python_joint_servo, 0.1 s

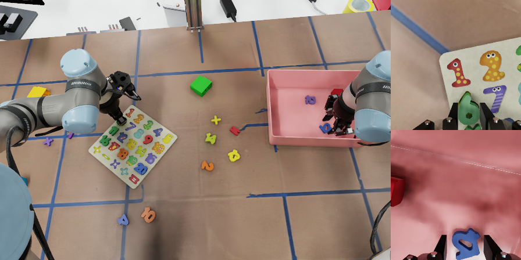R joints 69 -69 118 -140 -90 63, 525 -430 22, 0 0 -100, -99 -11 0, 44. L joints -86 -118 -106 -46 90 54, 593 279 26, 1 0 -100, -77 -63 0, 27. Camera 186 -21 808, 41 4 -91, -4 -100 -6
right.servo_j([1.209, -1.203, 2.060, -2.442, -1.570, 1.098])
right.gripper.move(0.044)
left.servo_j([-1.508, -2.063, -1.843, -0.795, 1.574, 0.947])
left.gripper.move(0.027)

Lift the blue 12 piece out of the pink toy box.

right.servo_j([1.210, -1.196, 2.065, -2.453, -1.570, 1.099])
right.gripper.move(0.004)
left.servo_j([-1.508, -2.071, -1.843, -0.790, 1.574, 0.948])
left.gripper.move(0.000)
